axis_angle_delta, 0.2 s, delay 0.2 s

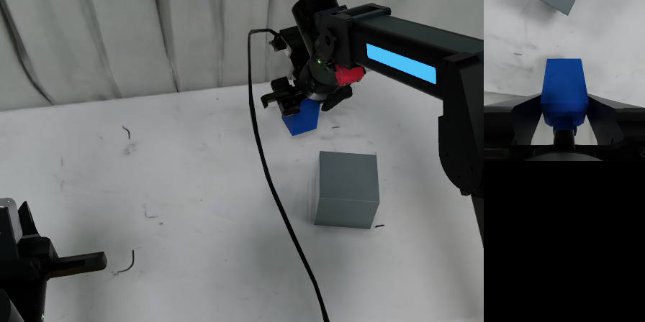R 544 -117 110, 40 11 -91, -24 97 1, 46. L 285 257 268, 100 2 -10, -2 100 0, 0. Camera -63 70 783, 60 -9 -80, -14 -99 0

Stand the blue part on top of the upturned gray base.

right position: -6.7 -2.5 4.6; rotation: 0.04 -0.20 -0.98 1.1; gripper: 0.0
left position: 0.0 0.0 0.0; rotation: -0.14 -0.59 -0.79 0.1
